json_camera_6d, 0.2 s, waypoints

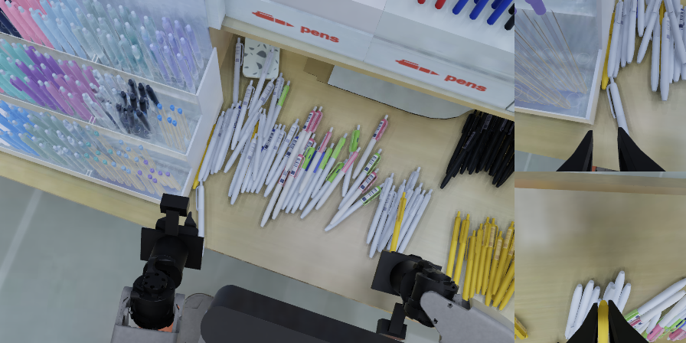R 236 166 1125, -7 -7 100, -96 -27 -8, 9. L -131 82 1125, 11 -52 85, 99 16 -3, 20. Camera 1193, 0 -23 -97
{"right": {"position": [0.236, 0.166, 1.125], "rotation": [-0.274, 0.961, 0.047, -0.959, -0.269, -0.083], "gripper": 0.009}, "left": {"position": [-0.131, 0.082, 1.125], "rotation": [0.123, -0.837, -0.534, 0.986, 0.164, -0.030], "gripper": 0.020}}

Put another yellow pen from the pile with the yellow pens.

{"right": {"position": [0.243, 0.170, 1.125], "rotation": [-0.263, 0.964, 0.046, -0.963, -0.260, -0.067], "gripper": 0.003}, "left": {"position": [-0.128, 0.078, 1.124], "rotation": [0.144, -0.831, -0.538, 0.982, 0.188, -0.028], "gripper": 0.021}}
